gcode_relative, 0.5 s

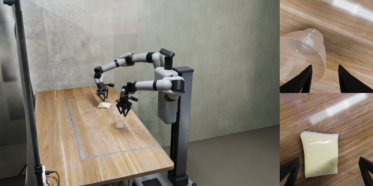R 446 -288 76, -22 25 -94, 44 89 13, 89. L 421 129 112, 5 -7 -100, -34 94 -8, 40. Base. Camera 888 1672 849, -33 -88 -34, -93 36 0

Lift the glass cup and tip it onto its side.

T1 G91 G1 X1.8 Y14.9 Z36.7 A7.0 B-11.5 C2.1 S89.6
T2 G91 G1 X-5.7 Y-1.2 Z-32.8 A-0.1 B1.8 C0.2 S39.8
